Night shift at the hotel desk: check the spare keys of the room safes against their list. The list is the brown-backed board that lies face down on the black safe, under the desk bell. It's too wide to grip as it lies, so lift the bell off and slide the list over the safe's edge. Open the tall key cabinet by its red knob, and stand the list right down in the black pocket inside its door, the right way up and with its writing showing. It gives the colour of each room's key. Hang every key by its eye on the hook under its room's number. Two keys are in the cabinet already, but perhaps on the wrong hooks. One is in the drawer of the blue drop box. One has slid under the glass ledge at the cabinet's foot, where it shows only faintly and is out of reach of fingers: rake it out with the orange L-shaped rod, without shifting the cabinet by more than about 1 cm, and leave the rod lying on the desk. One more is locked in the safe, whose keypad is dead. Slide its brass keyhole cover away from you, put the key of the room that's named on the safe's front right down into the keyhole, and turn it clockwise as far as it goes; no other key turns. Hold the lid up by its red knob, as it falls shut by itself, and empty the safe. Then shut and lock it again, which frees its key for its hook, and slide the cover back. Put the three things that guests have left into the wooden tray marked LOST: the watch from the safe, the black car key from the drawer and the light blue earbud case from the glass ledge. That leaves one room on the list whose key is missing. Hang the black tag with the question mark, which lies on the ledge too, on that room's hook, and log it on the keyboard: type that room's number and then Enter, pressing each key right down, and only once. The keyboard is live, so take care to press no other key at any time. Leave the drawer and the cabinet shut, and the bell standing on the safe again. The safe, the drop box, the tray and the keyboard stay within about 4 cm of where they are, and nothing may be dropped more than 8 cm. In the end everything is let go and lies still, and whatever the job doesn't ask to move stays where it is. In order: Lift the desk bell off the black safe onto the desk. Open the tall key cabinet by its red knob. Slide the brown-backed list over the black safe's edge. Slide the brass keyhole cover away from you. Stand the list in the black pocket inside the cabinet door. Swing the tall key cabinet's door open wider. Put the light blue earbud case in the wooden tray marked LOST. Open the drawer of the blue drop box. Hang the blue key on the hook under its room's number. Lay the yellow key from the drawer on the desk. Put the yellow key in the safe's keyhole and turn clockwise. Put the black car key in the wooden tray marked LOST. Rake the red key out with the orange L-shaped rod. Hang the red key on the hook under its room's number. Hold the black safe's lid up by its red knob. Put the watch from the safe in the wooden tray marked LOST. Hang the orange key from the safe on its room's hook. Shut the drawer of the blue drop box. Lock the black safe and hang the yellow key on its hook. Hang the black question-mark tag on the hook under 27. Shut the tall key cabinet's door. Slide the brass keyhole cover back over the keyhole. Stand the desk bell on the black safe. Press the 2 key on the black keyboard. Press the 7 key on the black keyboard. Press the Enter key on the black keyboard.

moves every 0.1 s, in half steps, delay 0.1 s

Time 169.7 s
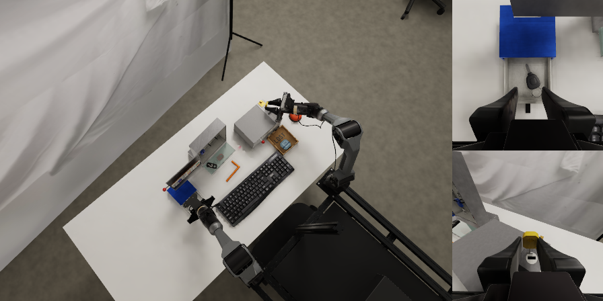C573 R545823406411535528530498596025 L458847279473593526570501571042

R509510502497504492490
R507506501497504492490
R507510501498504493490
R507514501498504493490
R507516501498502493490
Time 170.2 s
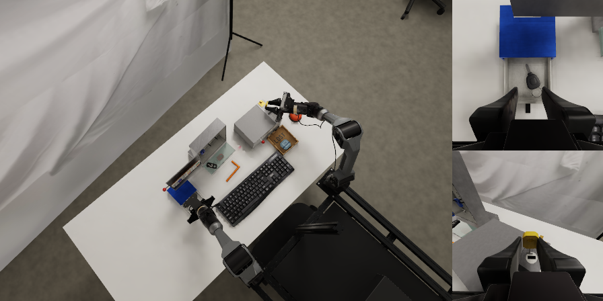C573 R545823406411536528530499595025 L458847279473593526570501571042

R507520501498502493490
R507522501498504493490
R507524501498504493490
R507528501497504492490
R507530501497504492490
R507530501497504492490
R507528501497504492490
R507528501497504492490
R507528501497504492490
R507528501497504492490
R506528503497504492490
R507528501497504492490
R507528501497504492490
R507528501497504492490
R506528503497504492490
R506528503497504492490
R507528501497504492490
R507528501497504492490
R506524503497504492490
R506520503497504492490
R506516503497504492490
R506512503497504492490
R507510501498504493490
